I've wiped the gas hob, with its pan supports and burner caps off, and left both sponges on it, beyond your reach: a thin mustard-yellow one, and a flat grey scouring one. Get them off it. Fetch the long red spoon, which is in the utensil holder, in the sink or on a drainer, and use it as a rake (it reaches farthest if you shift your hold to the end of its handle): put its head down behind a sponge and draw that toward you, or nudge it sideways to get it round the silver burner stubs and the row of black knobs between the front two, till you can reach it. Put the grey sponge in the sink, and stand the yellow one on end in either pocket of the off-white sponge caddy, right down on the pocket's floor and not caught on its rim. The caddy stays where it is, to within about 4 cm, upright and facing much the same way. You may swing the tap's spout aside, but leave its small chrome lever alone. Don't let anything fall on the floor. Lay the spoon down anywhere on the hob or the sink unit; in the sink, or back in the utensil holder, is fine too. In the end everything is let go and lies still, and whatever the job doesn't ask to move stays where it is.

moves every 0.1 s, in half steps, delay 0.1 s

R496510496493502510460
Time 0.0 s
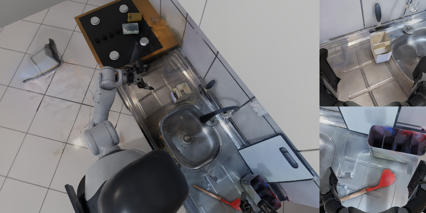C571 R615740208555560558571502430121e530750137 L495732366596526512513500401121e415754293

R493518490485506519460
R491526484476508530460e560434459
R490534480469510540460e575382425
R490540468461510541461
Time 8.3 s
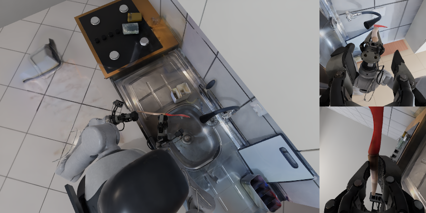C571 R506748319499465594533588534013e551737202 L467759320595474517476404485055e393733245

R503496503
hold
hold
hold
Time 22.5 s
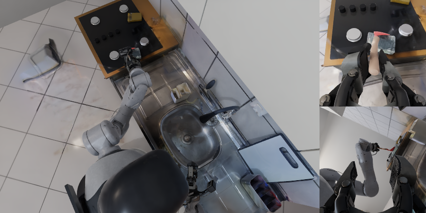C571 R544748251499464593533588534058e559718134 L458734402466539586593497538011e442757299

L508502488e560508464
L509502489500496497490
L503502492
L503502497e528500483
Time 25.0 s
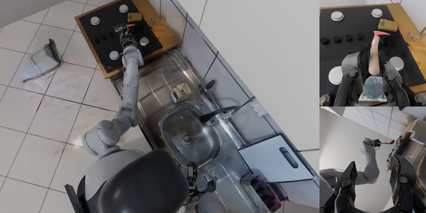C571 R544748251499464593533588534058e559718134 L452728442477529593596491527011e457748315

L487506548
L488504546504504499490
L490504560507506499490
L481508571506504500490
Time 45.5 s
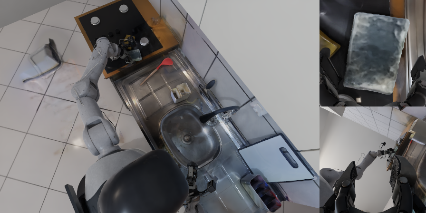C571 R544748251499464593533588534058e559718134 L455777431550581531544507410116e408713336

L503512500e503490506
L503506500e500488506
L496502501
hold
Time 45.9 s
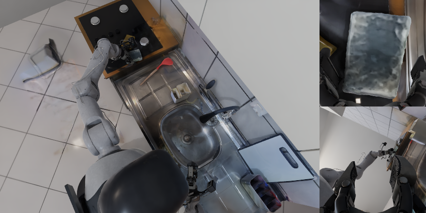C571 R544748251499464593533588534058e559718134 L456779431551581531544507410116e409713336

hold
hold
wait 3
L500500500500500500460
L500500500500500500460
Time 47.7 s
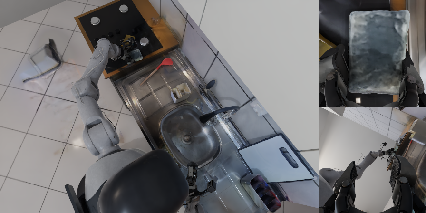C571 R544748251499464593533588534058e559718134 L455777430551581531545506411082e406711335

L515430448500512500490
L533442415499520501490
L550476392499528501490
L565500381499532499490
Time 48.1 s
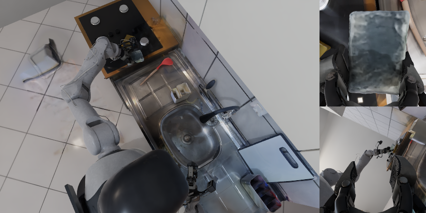C571 R544748251499464593533588534058e559718134 L460766418553581525535506407081e398709330

L568512376497534500490e469512466
L571510376497536500490e474502475
L571510376497536500490
L569512374497534500490
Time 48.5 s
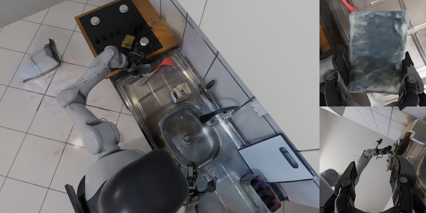C571 R544748251499464593533588534058e559718134 L476768391558581509509505400081e392712324

L569514374497536500490
L569514374497536500490
L569512374497534500490
L572510374497536500490e510478520
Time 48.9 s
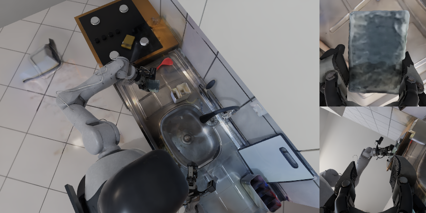C571 R544748251499464593533588534058e559718134 L490770366558581493484503401081e392712324

L572510374497536500490e520468533
L568514376499536501490
L570522378499534501490
L573526384499532501490
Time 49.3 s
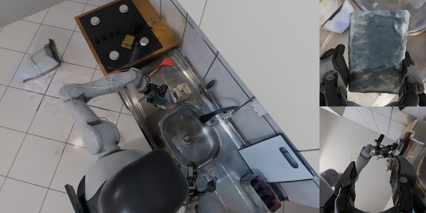C571 R544748251499464593533588534058e559718134 L506773341555580478461502408081e398707330

L556534410498524504490
L535530443501518504490
L564534428497518497490e543634482
L584554423497516497490e566648472
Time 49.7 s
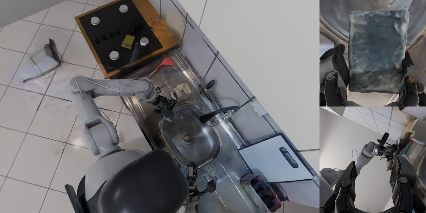C571 R544748251499464593533588534058e559718134 L515781326549582471448501415081e409712335

L593570421496512496490
L586582440497506497490
L580592451
L574598459
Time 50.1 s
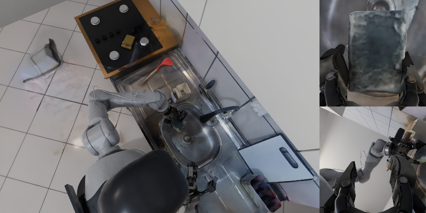C571 R544748251499464593533588534058e559718134 L532798314549581468444501417081e424735329

L570598458
L547594471
L523588481
L506570495
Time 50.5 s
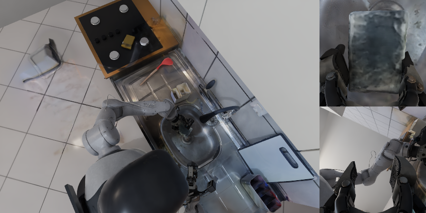C571 R544748251499464593533588534058e559718134 L542817309549581467444501417081e435745322

L503552494
L503526497
L502508496
hold
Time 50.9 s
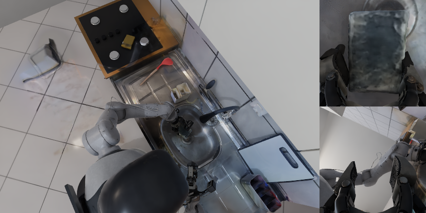C571 R544748251499464593533588534058e559718134 L542823309548581467444500417081e438747320

hold
hold
hold
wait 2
L500500500500500500532
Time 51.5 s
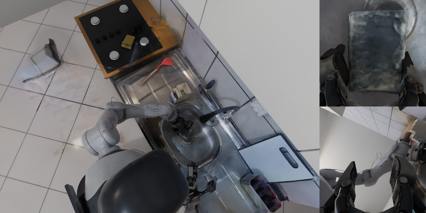C571 R544748251499464593533588534058e559718134 L542823309549581467444500417081e438747319

L500500500500500500532
L500500500500500500523
L500500500500500500505
hold
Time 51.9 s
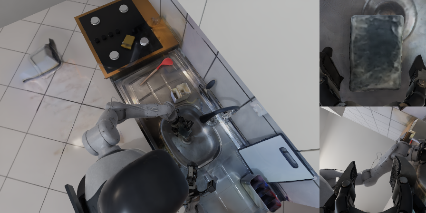C571 R544748251499464593533588534058e559718134 L542823309549581467444500417111e438746320

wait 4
L494470503
L490440507
L488404516
L484384518
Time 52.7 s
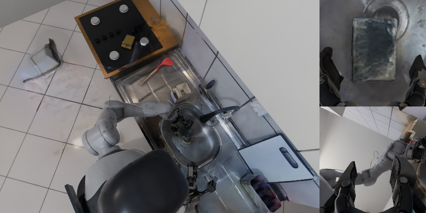C571 R544748251499464593533588534058e559718134 L540813309548581466443499418111e434743323

L479376525503498497500
L473378533503494497500
L455400560504482496493
L441418584506472495493
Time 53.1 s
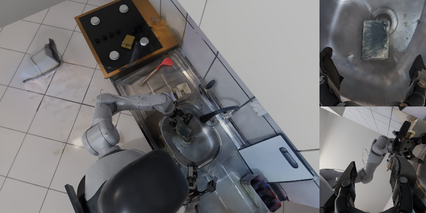C571 R544748251499464593533588534058e559718134 L535788316552580470449501414109e424734329

L426450603507464496495
L423468608507460496500
L416480612507458496500
L416480610507458496500e417440478
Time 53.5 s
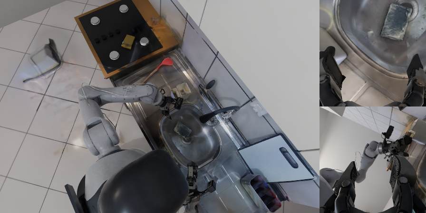C571 R544748251499464593533588534058e559718134 L521779338562578490476506403105e406721330

L415480608507458499500e427480456
L417480608504456496500
L419478613506456495500
L419476613506454495500
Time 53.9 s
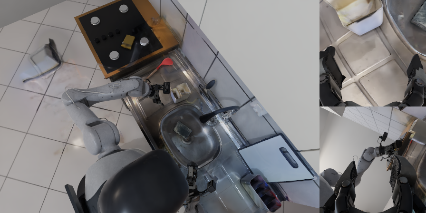C571 R544748251499464593533588534058e559718134 L505775360564576512506511401105e394717323

L420474614507454493500
L420474614507456493500
L420474614506456495500
L420474614506454495500
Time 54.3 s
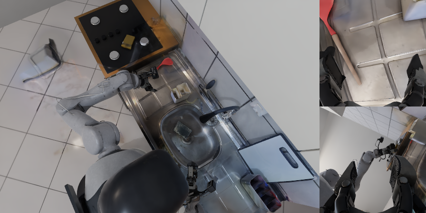C571 R544748251499464593533588534058e559718134 L490770383560572536537515408105e389721314

L422474613507454493500e504526483
L423472611507456493500e510526491
L424470613506456492500
L423470614506456492500
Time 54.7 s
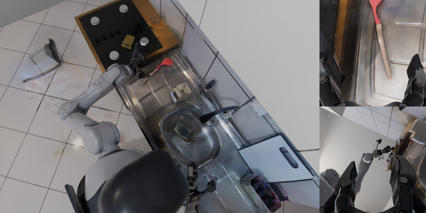C571 R544748251499464593533588534058e559718134 L476766403550568554562516423105e390724312

L422472613506456492500
L424468613507458493500
L426466611507458493500
L427468613507456493500
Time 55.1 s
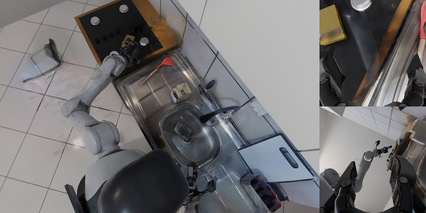C571 R544748251499464593533588534058e559718134 L457760428531562572586515451105e394724318

L432472603506460495500
L436472596506464495500
L453478573504474496500
L470484550503482497500
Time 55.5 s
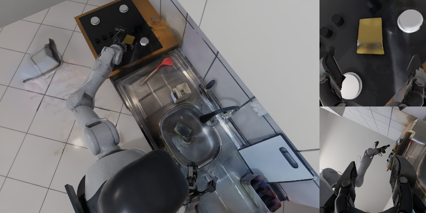C571 R544748251499464593533588534058e559718134 L444755447513559580596513475105e400722325

L488490525501490499500e518502514
L497494508e510506505
hold
hold
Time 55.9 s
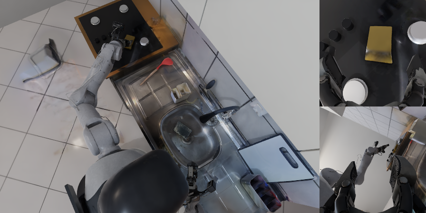C571 R544748251499464593533588534058e559718134 L443754450510558581597512479105e403722328

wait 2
L502528509497504500495
L506556519493508501495
L505562517493508501500
L506550519496508501500
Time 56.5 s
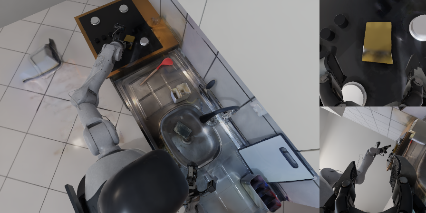C571 R544748251499464593533588534058e559718134 L444763453514561578596512474100e406722330

L505548517496506501500
L504540516496504501500
L504530513497504500500
L501516510
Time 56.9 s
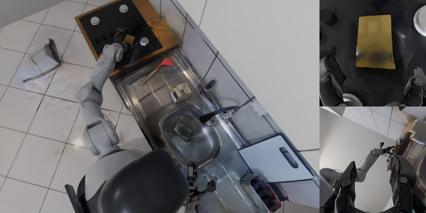C571 R544748251499464593533588534058e559718134 L445772455517563576595511469100e411722332

L500514508
L502516509
L503518506
L503514503
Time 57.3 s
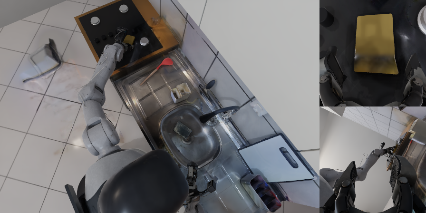C571 R544748251499464593533588534058e559718134 L445775457517563576595511469100e413723334

L503512503
L501512504
L501512504
L501510504
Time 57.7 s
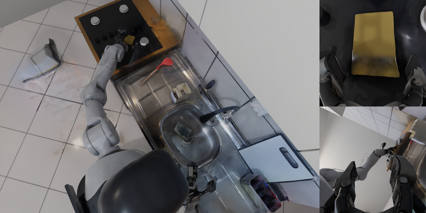C571 R544748251499464593533588534058e559718134 L445777458517563576595511470100e415723334

L503506503
hold
hold
hold
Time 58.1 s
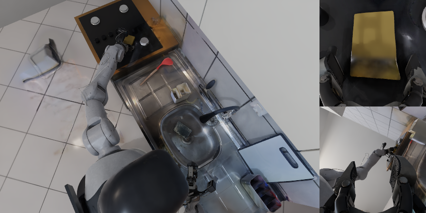C571 R544748251499464593533588534058e559718134 L445778458517563576595511470100e416723335

hold
L500500500500502500460
L500500500500502500460
L497500500499500501469
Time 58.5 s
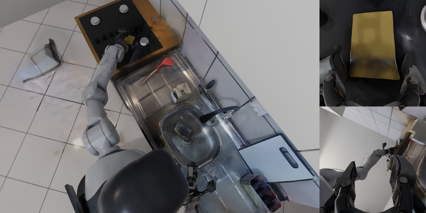C571 R544748251499464593533588534058e559718134 L445778458517563576594511469069e416723335

L500504497497500500488
L500504497497500500491
L499504499500500500491
L499504499500500500491
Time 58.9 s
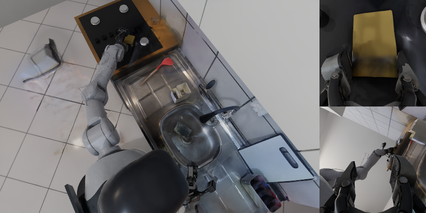C571 R544748251499464593533588534058e559718134 L445778458517563576594511469067e416723335

L500504497
L500504497
L500504497
L500504497
L499504499
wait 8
L500472492
L501442486
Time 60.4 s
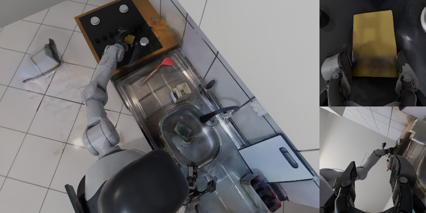C571 R544748251499464593533588534058e559718134 L445777457517564575595510469067e414722334

L502400485500502500490
L505372482500502497490
L529392452481508482490
L553424422459512467490
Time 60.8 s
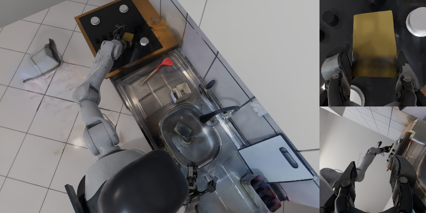C571 R544748251499464593533588534058e559718134 L447761448522571567594502467067e407719333

L560448412449512460490
L565458414450512457490
L565468414447512457490
L565470414447512457490
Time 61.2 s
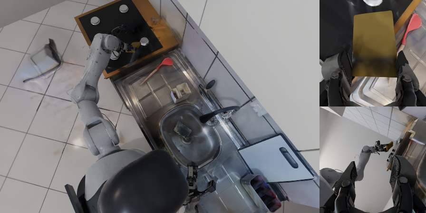C571 R544748251499464593533588534058e559718134 L460756427551581531585459467067e407717333

L563472415445512458490
L563474412444510457490e511490512
L568480411441504459490e491484502
L563486409439500466490
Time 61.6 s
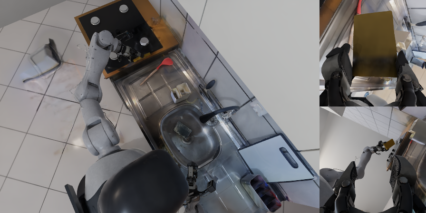C571 R544748251499464593533588534058e559718134 L475751407576564493563423488067e410718334

L565494411440490473490
L573496411439484478490
L577496418440474482490e474552454
L580496427442464490490e473554444
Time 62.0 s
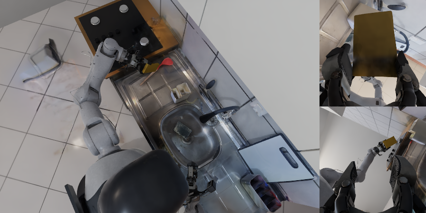C571 R544748251499464593533588534058e559718134 L490749389589541479546418535067e407724329

L571508438447460508490
L569506448451456515490
L565498465459452521490
L560512464453448535490
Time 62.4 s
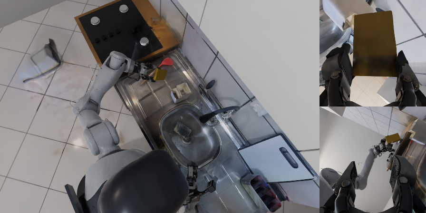C571 R544748251499464593533588534058e559718134 L503750381592540492533437571067e403731320

L563526459447442549490e473444524
L569534451437436558490e488418552
L572542439426430568490e509394581
L568558427416424577490e538372604
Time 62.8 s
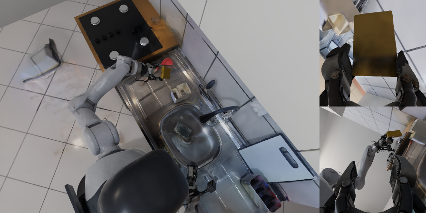C571 R544748251499464593533588534058e559718134 L513748384587548510516453587067e402724324

L560570415410424582490e567368612
L545574407410428582490e599408602
L518562419428444572490e599462569
L507530442451464553490e589502541
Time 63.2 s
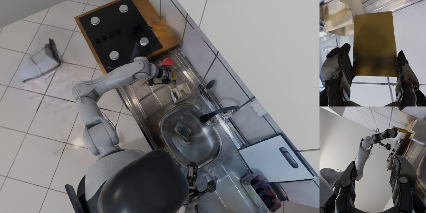C571 R544748251499464593533588534058e559718134 L523758375558581511486497599067e410715336

L514492477482488519490
L511486498
L498494504
L497496503
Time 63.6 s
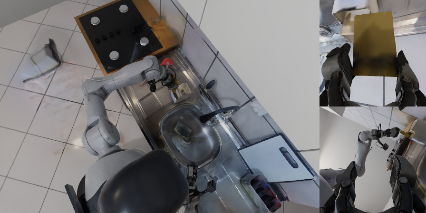C571 R544748251499464593533588534058e559718134 L525758371551586507481504598067e419715340

L497496503
L497496503
L497496503
L498496504
L500496503
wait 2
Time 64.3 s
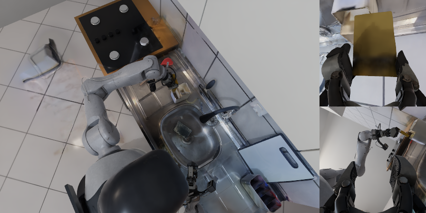C571 R544748251499464593533588534058e559718134 L525758372551586507481503598067e418715339

hold
L509502481503500492490
L519504458506498483490
L521510443508500482490
L521510443508502482490e478538474
L511506465502502490490e492534480
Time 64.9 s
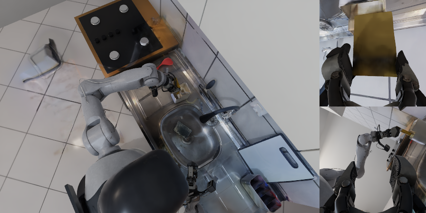C571 R544748251499464593533588534058e559718134 L529758363561578513480499598067e414716337

L505504485
L503508500
L501520499
L502528496
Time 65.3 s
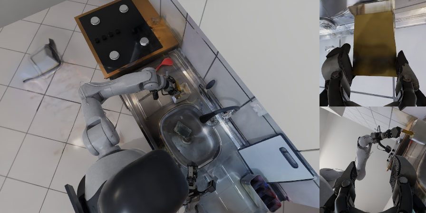C571 R544748251499464593533588534058e559718134 L530760362562577512480500598067e413720335

L500530497
L501536499
L501540499
L500538497
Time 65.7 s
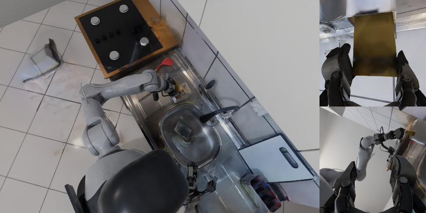C571 R544748251499464593533588534058e559718134 L530766362562577512480500598067e413722334

L499522496
L500518497
L503518497e503516492
L502520496
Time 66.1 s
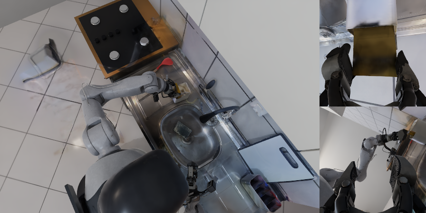C571 R544748251499464593533588534058e559718134 L530770362562577512481500598067e414724333

L500518497
L500516497
L500518497
L500516497
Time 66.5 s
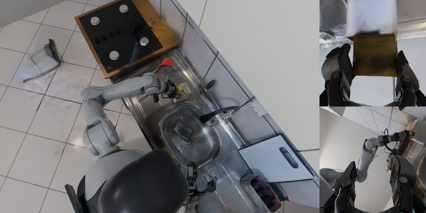C571 R544748251499464593533588534058e559718134 L530773362562577512480500598067e414725332

L500512497
L500508497
L500504497
L500504497
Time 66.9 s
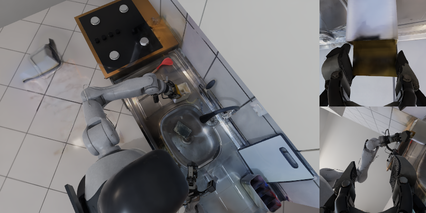C571 R544748251499464593533588534058e559718134 L530774362562577512480500598067e414726332

L502504496
L502502496
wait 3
L500500500500500500526
L500500500500500500526
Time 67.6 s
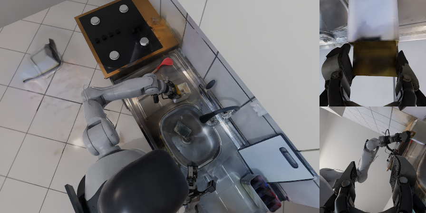C571 R544748251499464593533588534058e559718134 L530774362562577512480501598073e414726332

L500500500500500500518
hold
hold
hold
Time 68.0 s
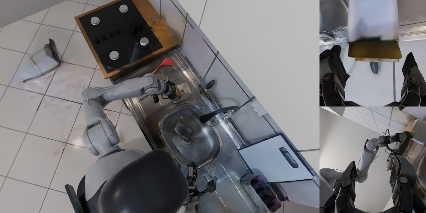C571 R544748251499464593533588534058e559718134 L530774362562577512480501598091e413725332

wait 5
L483484496
L466466493
L448454493
L438452492
